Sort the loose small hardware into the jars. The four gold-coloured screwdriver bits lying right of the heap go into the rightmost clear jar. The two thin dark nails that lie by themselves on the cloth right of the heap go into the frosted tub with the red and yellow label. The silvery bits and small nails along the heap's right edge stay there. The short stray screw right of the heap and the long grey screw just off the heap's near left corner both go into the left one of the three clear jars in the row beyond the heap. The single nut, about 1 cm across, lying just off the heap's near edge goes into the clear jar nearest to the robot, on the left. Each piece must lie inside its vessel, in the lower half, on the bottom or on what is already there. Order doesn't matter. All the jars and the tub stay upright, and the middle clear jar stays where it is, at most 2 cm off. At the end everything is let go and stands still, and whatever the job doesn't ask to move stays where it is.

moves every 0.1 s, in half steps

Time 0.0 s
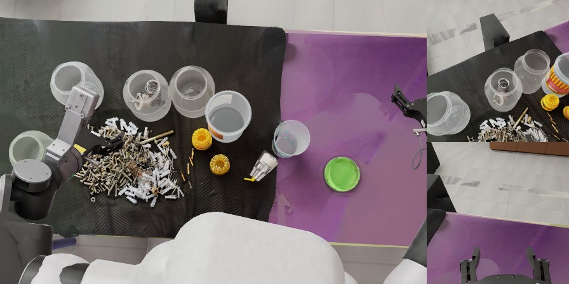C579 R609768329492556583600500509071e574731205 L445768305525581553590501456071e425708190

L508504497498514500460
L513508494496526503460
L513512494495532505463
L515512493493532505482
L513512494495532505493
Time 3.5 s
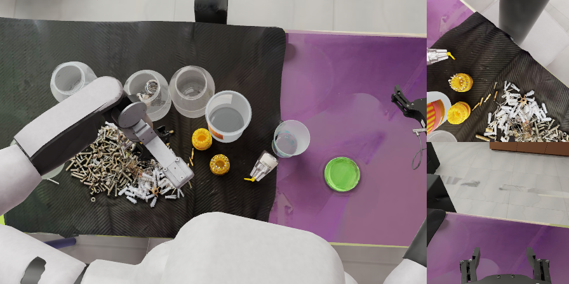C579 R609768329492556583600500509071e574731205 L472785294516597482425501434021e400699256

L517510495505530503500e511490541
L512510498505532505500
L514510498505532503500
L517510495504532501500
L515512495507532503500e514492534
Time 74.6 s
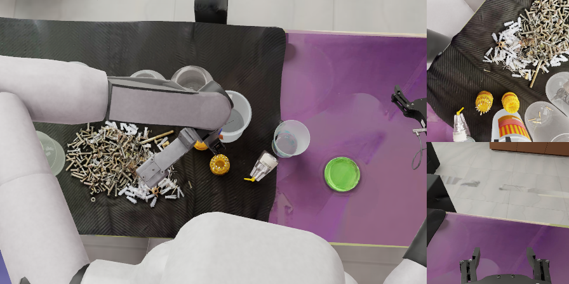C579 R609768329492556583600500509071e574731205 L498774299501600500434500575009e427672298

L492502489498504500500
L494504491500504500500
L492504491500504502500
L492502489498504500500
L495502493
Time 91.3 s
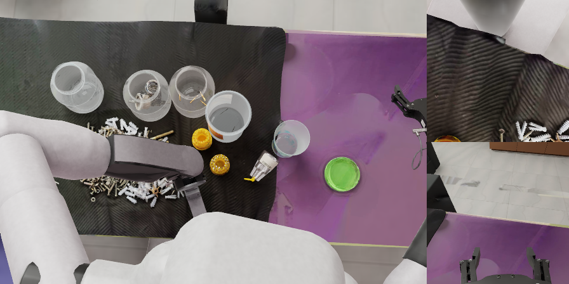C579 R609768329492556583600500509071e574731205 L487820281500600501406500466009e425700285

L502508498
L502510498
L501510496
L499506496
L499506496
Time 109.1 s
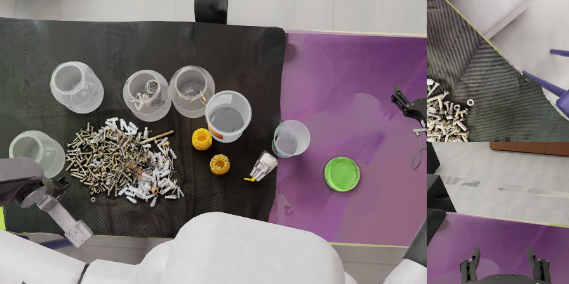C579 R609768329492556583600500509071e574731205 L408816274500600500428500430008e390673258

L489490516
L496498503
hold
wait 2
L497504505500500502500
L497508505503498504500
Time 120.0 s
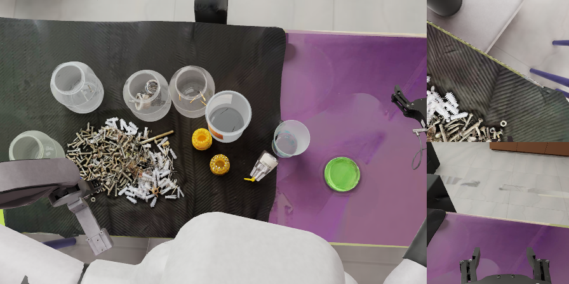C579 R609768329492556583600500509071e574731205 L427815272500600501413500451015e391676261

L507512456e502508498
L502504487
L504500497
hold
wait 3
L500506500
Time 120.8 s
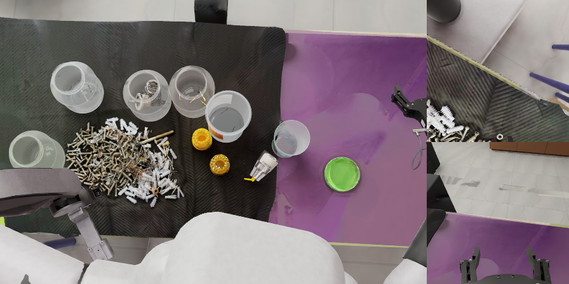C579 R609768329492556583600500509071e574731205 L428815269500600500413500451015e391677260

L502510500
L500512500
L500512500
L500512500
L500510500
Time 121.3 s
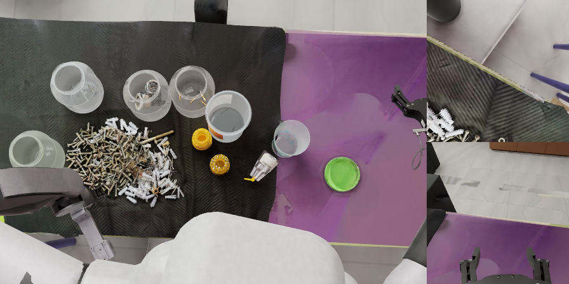C579 R609768329492556583600500509071e574731205 L428818269500600500413500451015e393679262

L500510500
L500508502
L500508500
L500510500
L500510500
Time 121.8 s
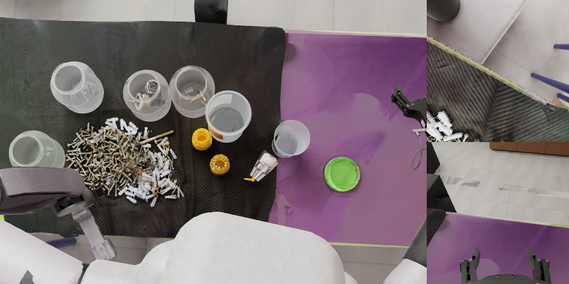C579 R609768329492556583600500509071e574731205 L428820269500600500413500451015e393680263

L498510500
L498508500
L500506500
L500506500
L500504500500500500495
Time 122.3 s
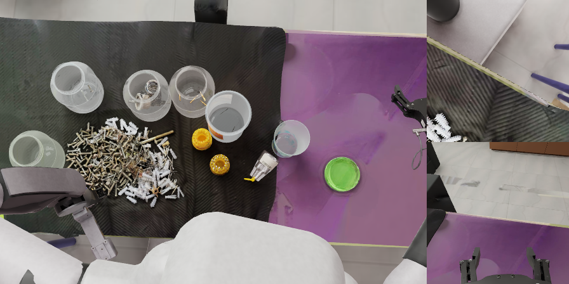C579 R609768329492556583600500509071e574731205 L428821269500600500413500451015e394681263

L500504500500500500495
L500504502500500500495
L503502504500500500495
L503502504500500500495
L505502503500500500495
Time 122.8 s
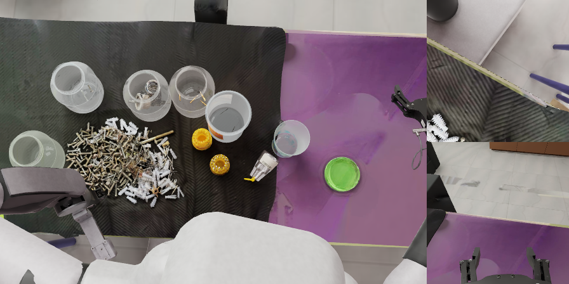C579 R609768329492556583600500509071e574731205 L428822269500600500413499451009e394682263

L505502503502500500495
L505502503502502498495
L505502503500502498508
L503502504
L503502504
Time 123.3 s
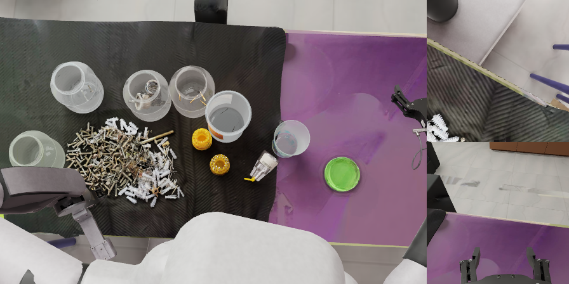C579 R609768329492556583600500509071e574731205 L428822269500600499413500451009e394681263

L503502504
L503502504
L503480504
L501458506
L490430512
L481414520
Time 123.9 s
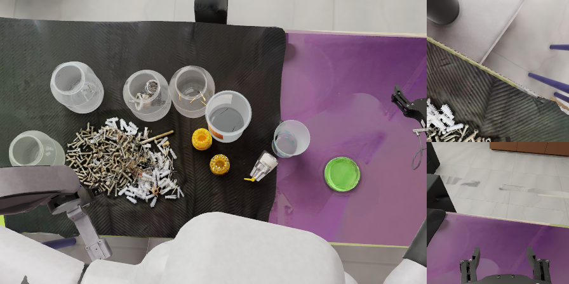C579 R609768329492556583600500509071e574731205 L427812270500600499412499452009e390674258

L466406538
L454404549
L443404559
L443406559
L441408559
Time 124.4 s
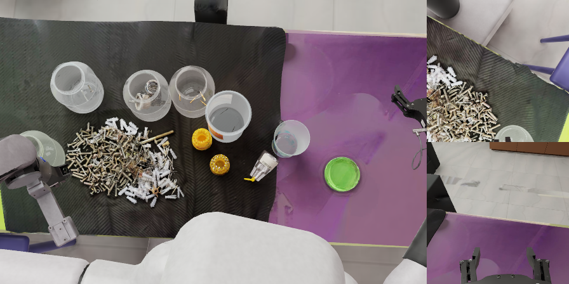C579 R609768329492556583600500509071e574731205 L416790279500600498412499452009e385659243

L439408559
L438418562
L434430562
L446450550
L458464540
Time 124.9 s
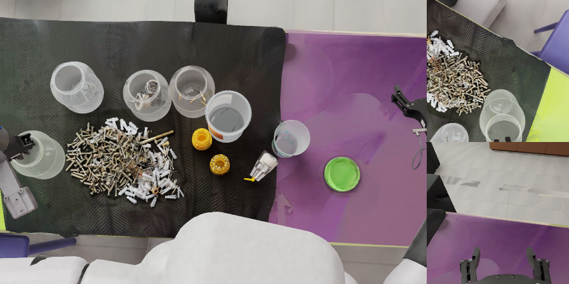C579 R609768329492556583600500509071e574731205 L401771292500600499412500452009e384654234

L479480520
L491492508
hold
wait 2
L498510502
L498522502
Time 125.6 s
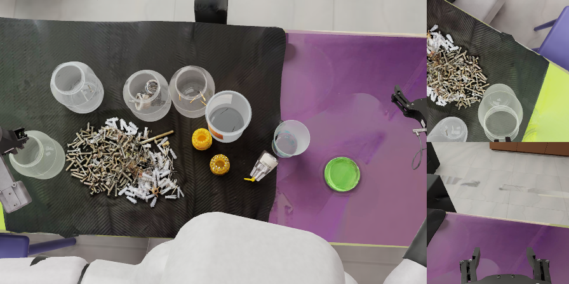C579 R609768329492556583600500509071e574731205 L399771295500600500413500452009e384655234

L498532500
L498532498
L496532501
L496532501
L496532501
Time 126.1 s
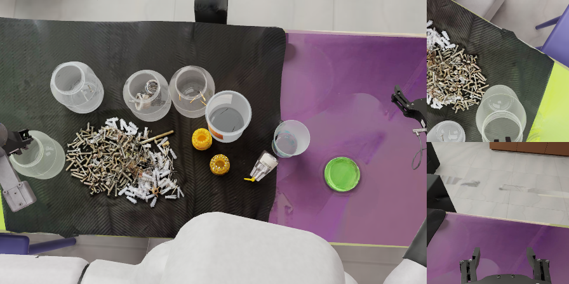C579 R609768329492556583600500509071e574731205 L398778295500600500413500451009e384657239

L498530498
L498530498
L498530498
L498520498
L500514498
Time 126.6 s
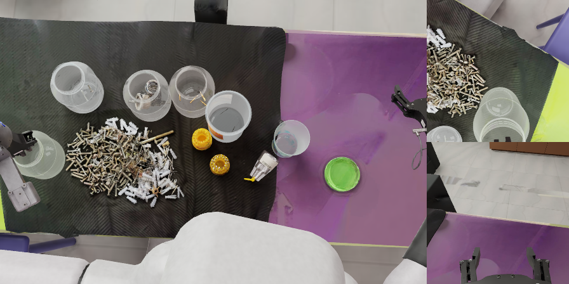C579 R609768329492556583600500509071e574731205 L398784295500600500413500451009e385659243

L500514498
L500514498500500500514
L498512498500500500506
L498504498
L498500498
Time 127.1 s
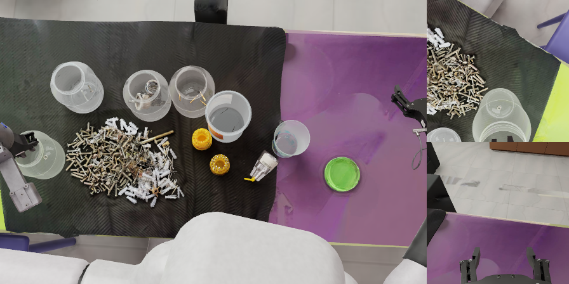C579 R609768329492556583600500509071e574731205 L398786295501600500413501451016e385660244

L500474500
L500450500
L517424507
L536410508
L547402512504500499540
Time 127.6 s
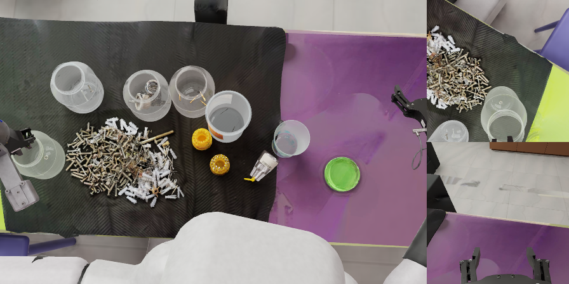C579 R609768329492556583600500509071e574731205 L401773294500600499413499451015e384656236

L545402512504500499540
L526442510502502500540
L508482509502502500523
L500498502500500500511
hold
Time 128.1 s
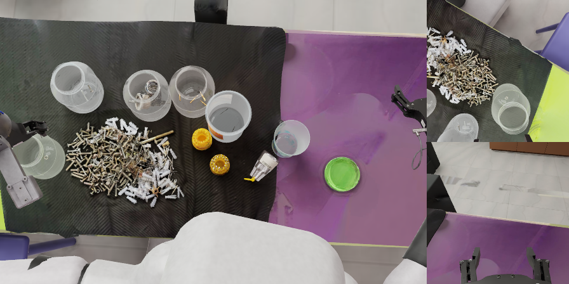C579 R609768329492556583600500509071e574731205 L407760296500600500413500451069e384654231

hold
hold
hold
hold
hold
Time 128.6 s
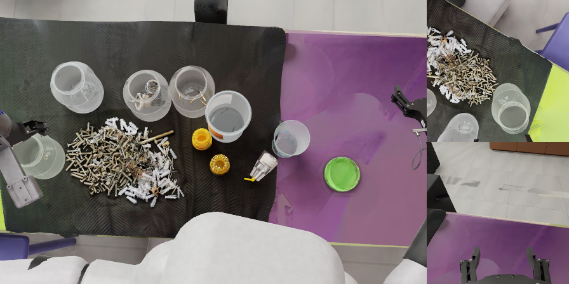C579 R609768329492556583600500509071e574731205 L407760296500600500413500451069e384654231

hold
hold
hold
hold
hold
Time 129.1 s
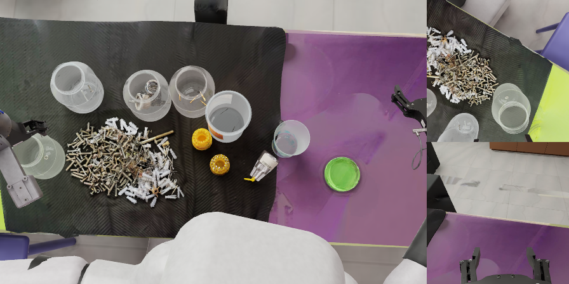C579 R609768329492556583600500509071e574731205 L407760296500600500413500451069e384654231

hold
hold
hold
hold
hold
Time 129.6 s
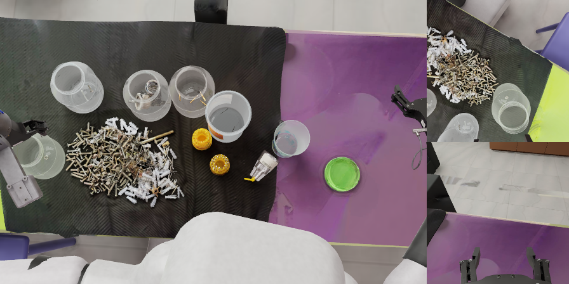C579 R609768329492556583600500509071e574731205 L407760296500600500413500451069e384654231

done
